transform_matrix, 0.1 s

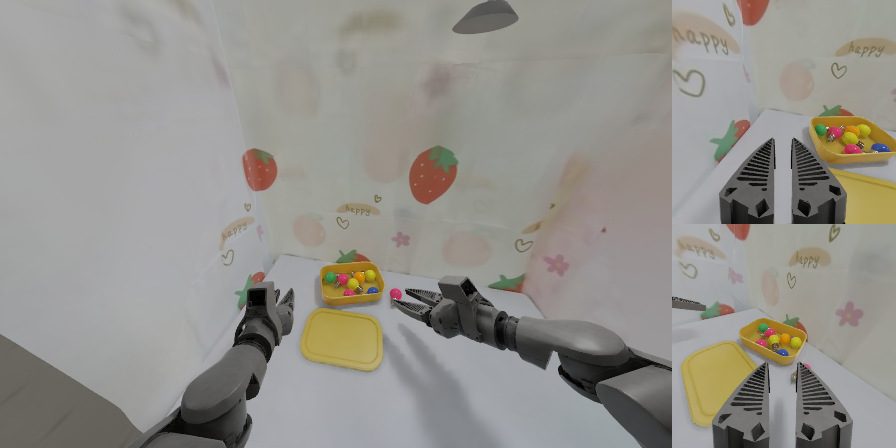R 408 -179 125, 70 46 -55, 59 -80 7, 50. L 417 179 132, 88 4 -48, 6 -100 3, 29. Base. Camera 47 24 607, 85 0 -53, 0 -100 0
right matrix: 0.408 0.590 0.697 0.408 0.370 -0.804 0.465 -0.179 0.835 0.069 -0.546 0.125; gripper: 0.050
left matrix: 0.474 0.059 0.879 0.417 0.055 -0.998 0.037 0.179 0.879 0.030 -0.476 0.132; gripper: 0.029
base: 0.000 0.000 0.000

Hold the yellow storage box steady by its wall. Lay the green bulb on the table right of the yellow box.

right matrix: 0.383 0.689 0.615 0.426 0.458 -0.720 0.521 -0.150 0.802 0.082 -0.591 0.117; gripper: 0.051
left matrix: 0.495 0.069 0.866 0.433 0.066 -0.997 0.042 0.162 0.866 0.036 -0.498 0.125; gripper: 0.031
